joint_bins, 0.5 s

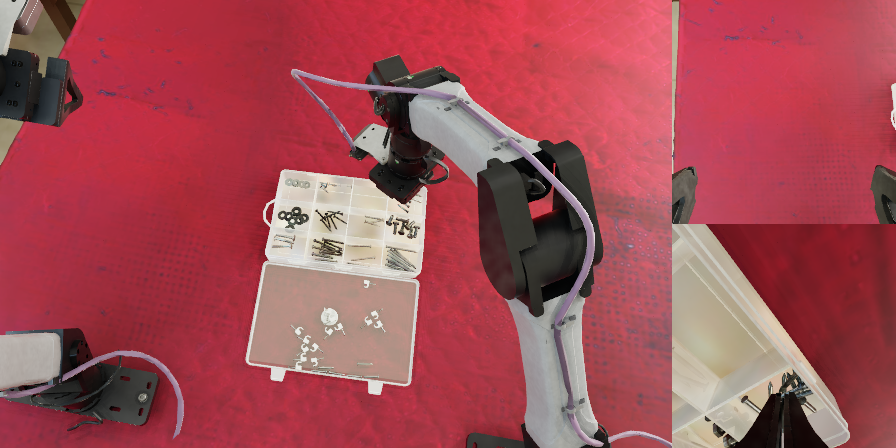R joints 32 133 105 -62 0 -26, 376 -79 33, -1 -2 -100, 85 -53 0, 1. L joints 13 74 91 -79 7 12, 276 354 317, 48 -1 -88, -2 -100 0, 90. Camera -60 -51 840, 41 7 -91, 18 -98 0

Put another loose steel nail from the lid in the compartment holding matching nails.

128 128 127 129 128 128 46 128 128 128 128 128 128 255
